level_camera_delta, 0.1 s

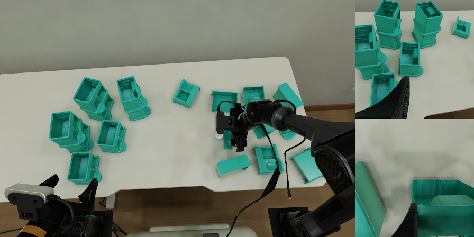R 163 751 276, -18 98 9, 3 -9 100, 79. L -278 550 74, 15 54 83, 99 -11 -11, 100. Camera 852, -4 91 40, 100 4 0

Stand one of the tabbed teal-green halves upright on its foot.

R503504495499500499460
